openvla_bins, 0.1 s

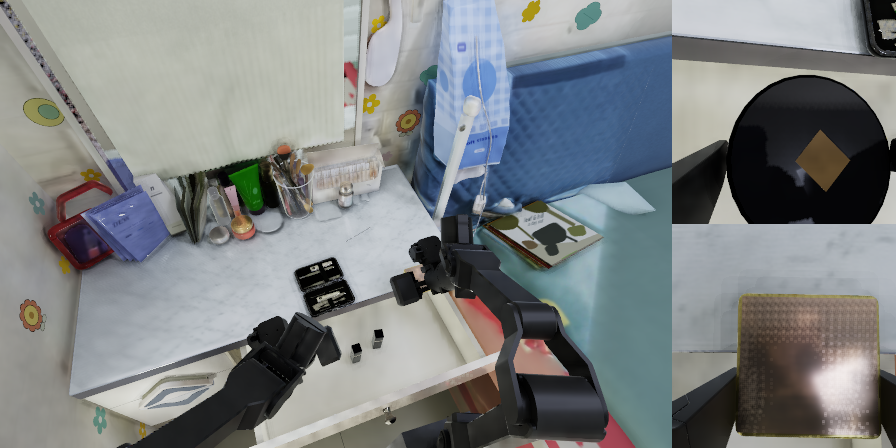R 198 133 802, -13 25 96, 94 -26 20, 58. L -82 257 712, 4 10 99, 92 -39 0, 76. Camera 747, 0 -62 -79

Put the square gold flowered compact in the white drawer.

131 139 125 128 131 131 118 128 128 128 128 128 128 170
